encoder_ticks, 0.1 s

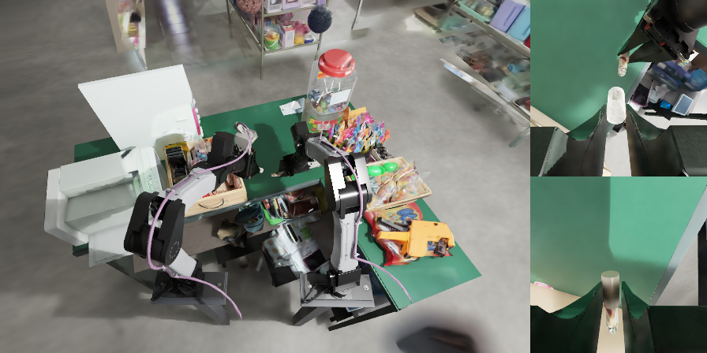R joints 14 120 86 -42 -9 83, 412 -62 41, 19 20 -96, -90 -36 -26, 17. L joints -18 87 53 -1 26 -2, 365 38 141, 57 -63 -53, -58 -76 29, 17. Camera -175 13 937, 54 -1 -84, 1 -100 2
2211,3414,3026,1568,1951,2990,17,1849,3042,2646,2034,2339,2021,17

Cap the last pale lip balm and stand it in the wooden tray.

2201,3405,2983,1612,1775,3082,0,1849,3042,2646,2034,2339,2021,0
